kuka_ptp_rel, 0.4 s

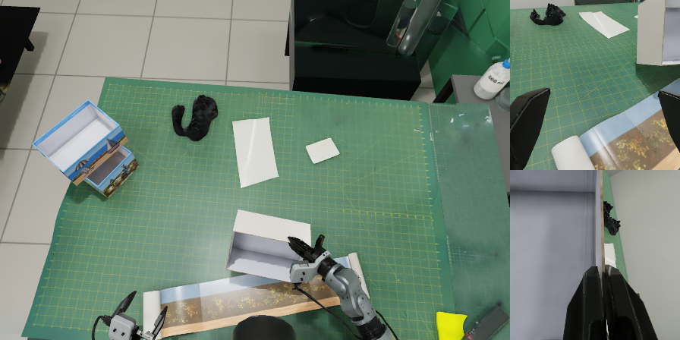R joints -35 -45 15 -22 -11 4 40, 334 -50 185, 61 73 -30, 55 -11 83, 2. L joints 11 18 80 -41 -23 49 -83, 153 287 173, 91 -33 -25, -34 -94 2, 82. Camera 52 38 1151, 44 2 -90, 8 -100 2

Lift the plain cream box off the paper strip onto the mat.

R: PTP_REL {A1 0.39, A2 3.76, A3 6.46, A4 10.33, A5 -17.81, A6 -14.39, A7 -18.85}
R: GRIP(0.0)
